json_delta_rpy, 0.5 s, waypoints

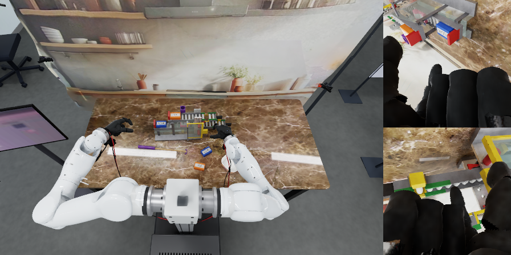R 501 -161 119, 21 81 -55, -96 28 5, 45, tips -4 -111 212, 8 -174 198, -24 -127 100, -12 -128 91, 9 -120 81. L 429 326 268, 13 -91 -39, 87 29 -40, 52, tips -39 112 206, -24 173 201, -28 125 101, -16 123 93, 2 118 87. Camera -164 -33 1264, 53 1 -85, 3 -100 0

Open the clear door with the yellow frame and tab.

{"right": {"position": {"x": 1.1, "y": 3.8, "z": -2.0}, "rotation": {"roll": 0.0, "pitch": -0.2, "yaw": 0.0}, "grip": 0.46}, "left": {"position": {"x": -32.0, "y": 31.5, "z": 1.0}, "rotation": {"roll": 3.6, "pitch": 2.4, "yaw": -5.7}, "grip": 0.51, "thumb": {"thumb_x": -0.2, "thumb_y": -0.2, "thumb_z": 0.0}, "index": {"index_x": 0.5, "index_y": -0.7, "index_z": -0.2}}}
